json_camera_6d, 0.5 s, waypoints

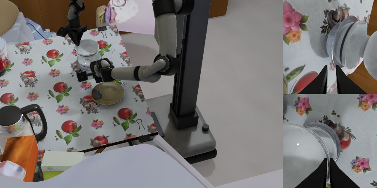R -314 -247 2088, 6 88 47, -84 -21 50, 4. L -220 -114 2052, -33 -8 94, -26 -95 -18, 13. Base. Camera 1511, 0 -67 -74
{"right": {"position": [-0.314, -0.247, 2.088], "rotation": [-0.536, 0.426, -0.729, -0.842, -0.208, 0.497], "gripper": 0.004}, "left": {"position": [-0.220, -0.114, 2.052], "rotation": [-0.908, 0.306, -0.286, -0.264, -0.948, -0.175], "gripper": 0.013}, "base": [0.000, 0.000, 0.000]}

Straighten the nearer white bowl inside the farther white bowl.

{"right": {"position": [-0.307, -0.214, 2.127], "rotation": [-0.542, 0.429, -0.722, -0.837, -0.204, 0.507], "gripper": 0.000}, "left": {"position": [-0.220, -0.114, 2.052], "rotation": [-0.908, 0.305, -0.286, -0.264, -0.949, -0.175], "gripper": 0.013}, "base": [0.000, 0.000, 0.000]}
